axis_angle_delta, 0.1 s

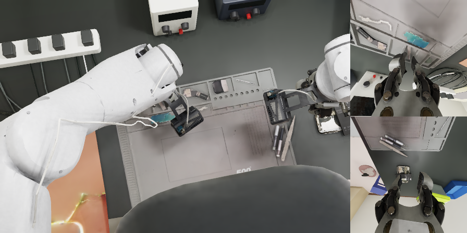R 342 -301 135, -1 0 -100, 100 6 -1, 44. L 420 32 33, 1 -1 -100, -45 89 -2, 10. Camera 190 26 1078, 17 -3 -99, -16 -99 0

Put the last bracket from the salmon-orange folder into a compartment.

right position: 0.0 0.0 0.0; rotation: 0.00 -0.20 -0.98 0.1; gripper: 4.5
left position: 0.3 0.0 0.7; rotation: -0.33 -0.78 0.54 0.4; gripper: 1.0
